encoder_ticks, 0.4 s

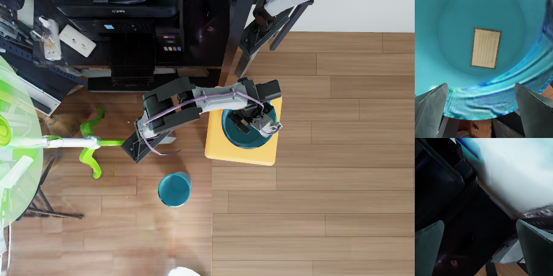R joints 21 59 75 -52 17 11, 271 -253 853, 83 1 -56, 1 -100 1, 87. L joints -117 114 75 -39 22 61, -209 -18 560, -42 1 -91, 1 100 0, 82. Camera -178 173 1404, 1 -2 -100, -69 -72 1
2288,2716,2901,1455,2243,2175,87,714,3348,2899,1602,2302,2744,82

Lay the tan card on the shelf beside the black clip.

2288,2716,2901,1455,2243,2175,87,674,3502,2902,1698,2284,2812,83
